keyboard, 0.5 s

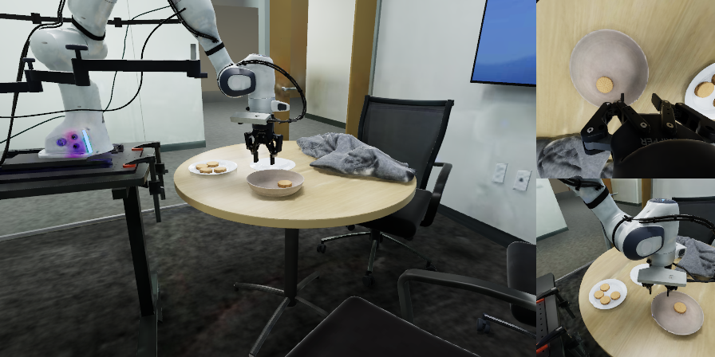R -15 340 1118, 2 100 -3, -85 3 53, 64. Camera 415, 0 34 94, 100 0 0

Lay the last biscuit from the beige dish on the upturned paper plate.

> d38 f7 s32 e5 x1
